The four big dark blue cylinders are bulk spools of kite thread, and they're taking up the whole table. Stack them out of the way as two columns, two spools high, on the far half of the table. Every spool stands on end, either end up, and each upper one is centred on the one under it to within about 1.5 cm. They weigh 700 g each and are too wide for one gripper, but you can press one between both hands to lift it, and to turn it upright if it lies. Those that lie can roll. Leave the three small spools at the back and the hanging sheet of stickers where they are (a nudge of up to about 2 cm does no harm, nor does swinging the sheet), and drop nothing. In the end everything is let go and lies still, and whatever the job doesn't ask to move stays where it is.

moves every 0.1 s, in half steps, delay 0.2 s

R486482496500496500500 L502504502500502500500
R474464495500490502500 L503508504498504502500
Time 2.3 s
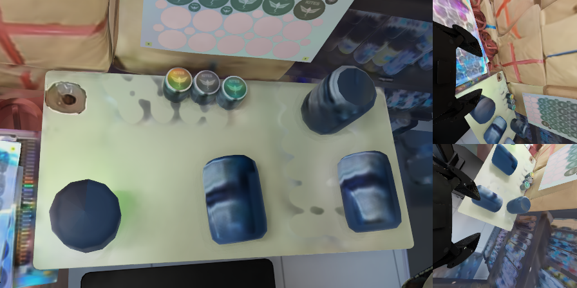C568 R659656294476584549588498547092e653632195 L440654276526558577595501468093e482636170

R440442498502478502500 L511518505496510503500
R407430500503470504500e562456522 L517526506493514505500e468476480
R372440508505458507495e561460540 L522532503491518505495e463470475
R362456511503454504495 L527534497489522505495
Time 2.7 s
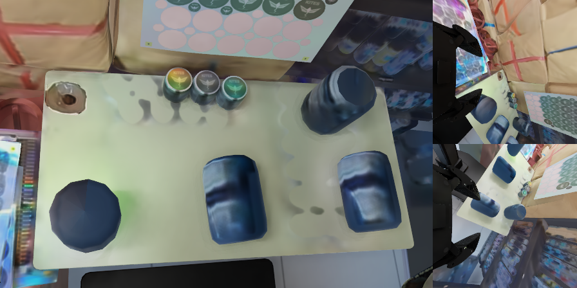C568 R646646293466582546581501558092e659629199 L442657277529560575593503462093e479635169

R347476513503452506489 L529532496491522505489
R343490514505452507491 L529530494491520507491
R339502510503452508487 L530526490491520507487e468472484
R340508506503452508490e497508602 L534522490491522505491e466470486
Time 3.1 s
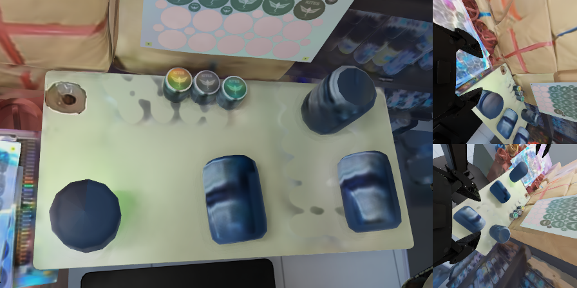C568 R616640296449579534558502581083e667625213 L448663277536566566586504449083e473630166

R341516500503454506487e484512599 L532522486489520505487
R345520499503456506491 L534520486491520505490
R342526492503454508488 L534514486491520507488
R342528488503456508492 L536512486491520507492
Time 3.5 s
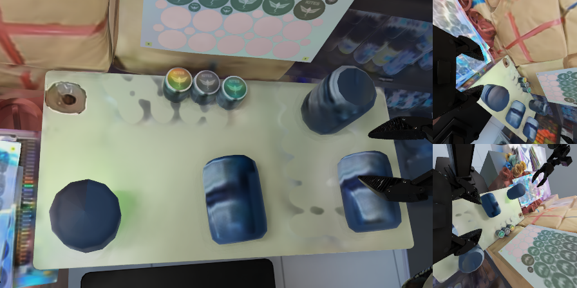C568 R584644297437576517529502596069e663628232 L454667275542571556577504437069e468626164

R345534482501458506492 L538510487491520505492
R347538479503456506495 L538508485491520505495
R348542475503456506500 L536506484493520505500
R352546471501460506500 L538504485493518505500
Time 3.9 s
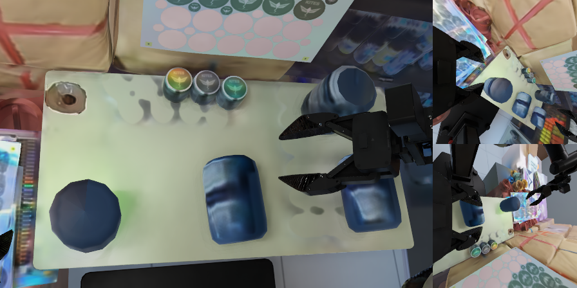C568 R552650294430571499498500600059e650633248 L461669272546576546568503427059e464623163

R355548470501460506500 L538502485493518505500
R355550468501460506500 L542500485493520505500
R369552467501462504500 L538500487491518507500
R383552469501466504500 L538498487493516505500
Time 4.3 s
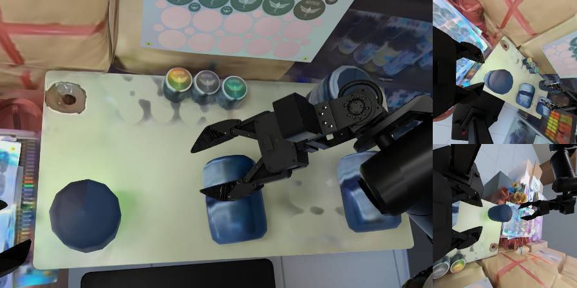C568 R521660288429568479469497595058e634636259 L468670269548580536558502418058e460620163

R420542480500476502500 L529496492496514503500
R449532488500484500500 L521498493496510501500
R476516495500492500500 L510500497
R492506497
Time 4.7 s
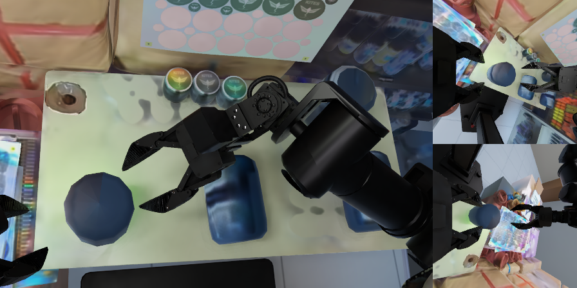C568 R503668284433566466451495587058e620637264 L474669267549582529550500414058e456618165

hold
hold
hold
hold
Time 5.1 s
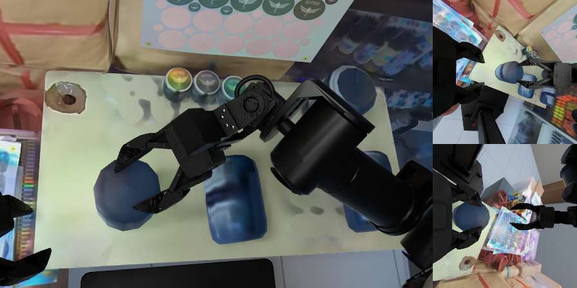C568 R502669283433566466451496587058e618636264 L475669267549582528550500413058e456618165

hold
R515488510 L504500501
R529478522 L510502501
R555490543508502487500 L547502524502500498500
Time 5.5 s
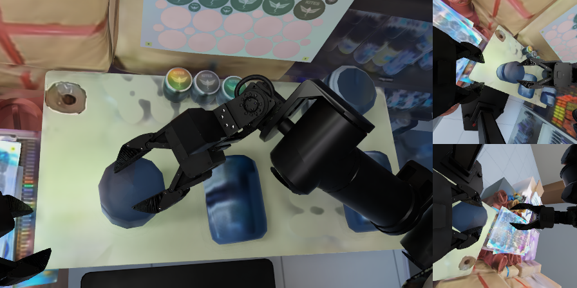C568 R503668283434566464450496586058e619636265 L475670267549583528550500413058e455618166

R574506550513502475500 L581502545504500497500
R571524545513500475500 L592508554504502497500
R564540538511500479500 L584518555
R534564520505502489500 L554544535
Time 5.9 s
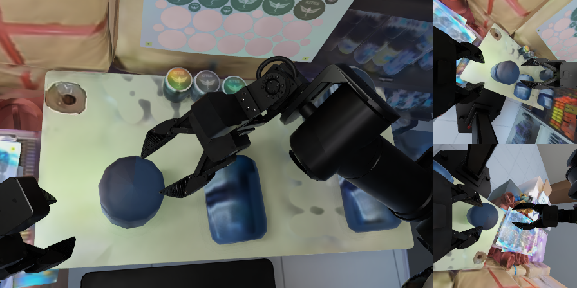C568 R516668292443576470450497587058e624632269 L487671274549582530551500414058e453621171

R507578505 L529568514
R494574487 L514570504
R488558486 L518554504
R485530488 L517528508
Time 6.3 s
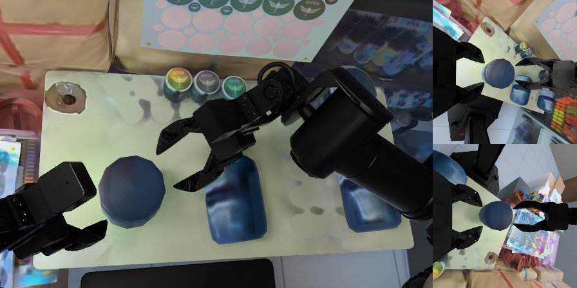C568 R519682294446580472451497587058e626632268 L494682279550581530550501413058e452625178

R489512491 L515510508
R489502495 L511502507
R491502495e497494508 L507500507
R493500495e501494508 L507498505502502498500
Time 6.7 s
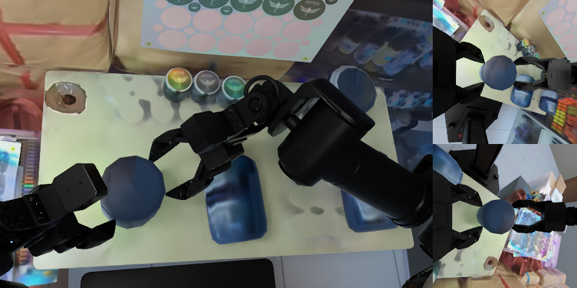C568 R517685292446579472450497587058e624634267 L497686281550581529550500414059e452626179

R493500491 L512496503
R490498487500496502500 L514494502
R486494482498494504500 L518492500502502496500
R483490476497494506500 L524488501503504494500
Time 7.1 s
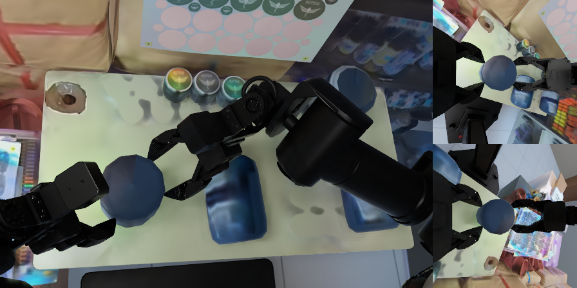C568 R517686293447580472451497587059e624633268 L497686281550582530550501413059e452627180

R478486469497494506500 L528486502503506492500
R479478489497502506500 L529478524503514492500
R483468510497510508500 L528470548503522492500
R483466536499522508500 L528470580505534495500
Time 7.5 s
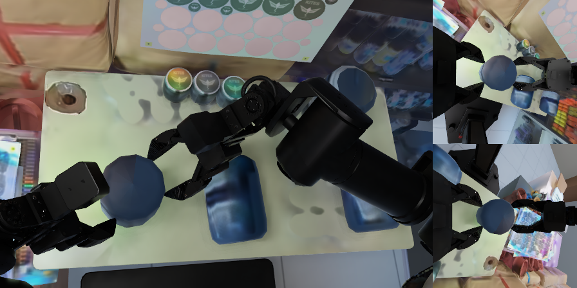C568 R517685293447580473452498588059e624633268 L497686282551582528548500412059e450627185

R486470551499530508500 L530474599505542495500
R485476559499532508500 L531480605503544492500
R480478560499530508500 L533486603501542492500
R479480558501530508500 L536490599501540492500
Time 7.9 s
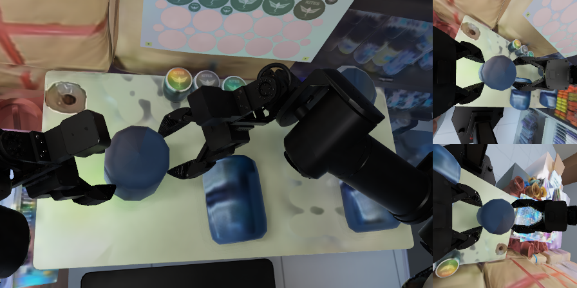C568 R519683307441580486475498597059e623634267 L497683301556581516526501404059e445628207

R479482558501530506500 L538492598501540492500
R477490537501518506500e481500504 L538500567501530492500
R476496517501508508500e489498505 L537506539501518494500
R478494499501500506500 L533506512501510494500
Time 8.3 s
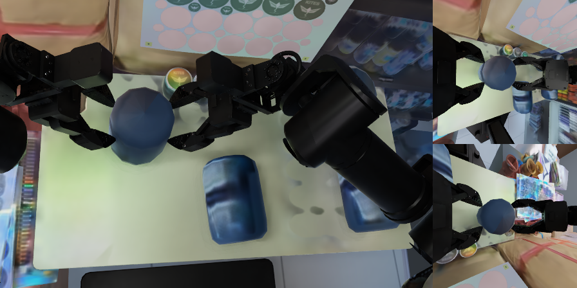C568 R520684321440580501498497600060e621635267 L498684320558581503504501400060e447628230

R479490493501496504500 L530500502501506494500
R479490489501496504500 L527498497501504494500
R481492488499496504500 L525500495501504494500
R481492488499496504500 L527500495501504494500e499496504
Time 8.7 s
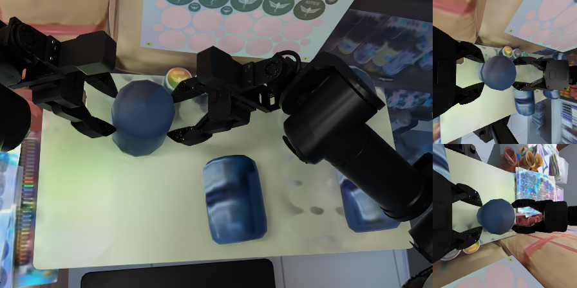C568 R521686322440580502500497600060e621634267 L498685322558581501501501400060e449628235

R481492488499496504500 L527498495499504494500e499496504
R481492488499496504500 L527496495499504494500
R481492488499496504500 L527494493501504494500
R481492488499496504500 L527494493501504494500
